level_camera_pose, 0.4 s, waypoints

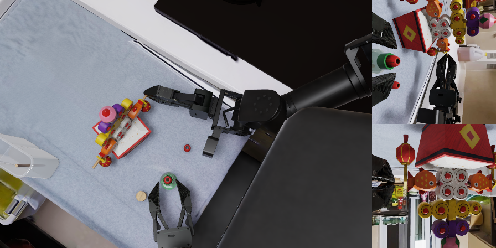R -97 803 270, -97 3 25, -3 -100 0, 3. L -47 845 40, -15 25 96, 99 2 14, 42. Camera 926, 0 97 22, 100 0 0
R476701317403503525497400500003 L488711260485525596599502514042

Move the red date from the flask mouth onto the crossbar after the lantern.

R476701317403503525497400501000 L488711260486525596599502514038
